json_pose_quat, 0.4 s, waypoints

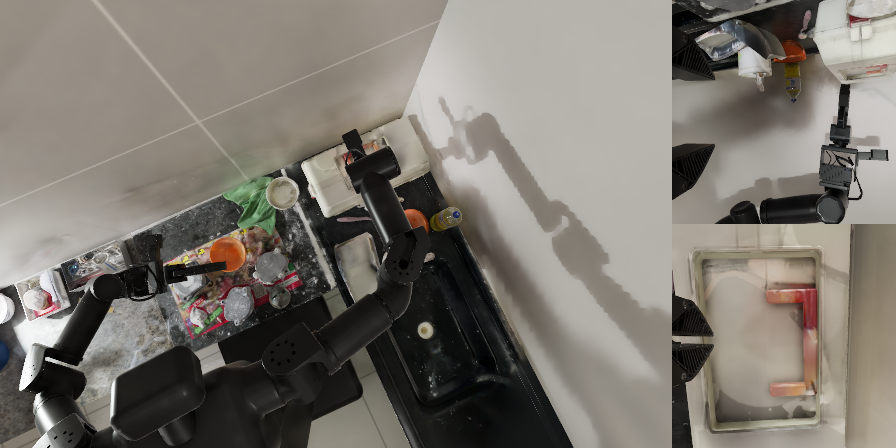R 408 -606 171, 14 -19 -97, 0 -98 20, 6. L 314 -76 235, -23 -97 -3, -9 -1 100, 54. Camera 134 -370 1490, 13 -5 -99, -39 -92 0
{"right": {"position": [0.408, -0.606, 0.171], "rotation": [0.099, 0.993, 0.006, 0.072], "gripper": 0.006}, "left": {"position": [0.314, -0.076, 0.235], "rotation": [0.696, 0.707, -0.113, -0.052], "gripper": 0.054}}

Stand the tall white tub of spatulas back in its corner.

{"right": {"position": [0.334, -0.599, 0.168], "rotation": [0.083, 0.993, 0.011, 0.089], "gripper": 0.011}, "left": {"rotation": [0.696, 0.708, -0.113, -0.052], "gripper": 0.055}}
